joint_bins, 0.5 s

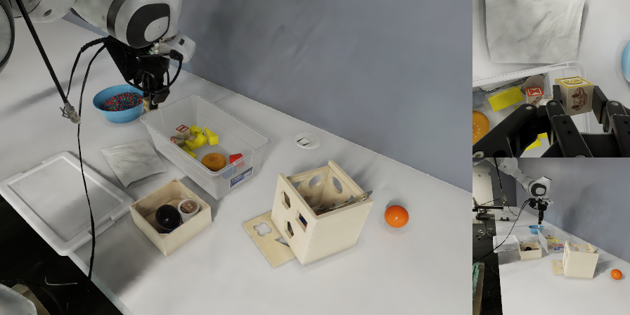R joints 25 10 -3 -108 21 123 28, 552 301 178, -3 30 -95, 26 92 29, 35. Camera 89 -397 661, 58 50 -64, 65 -76 -1

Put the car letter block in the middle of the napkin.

138 120 134 91 119 164 139 0
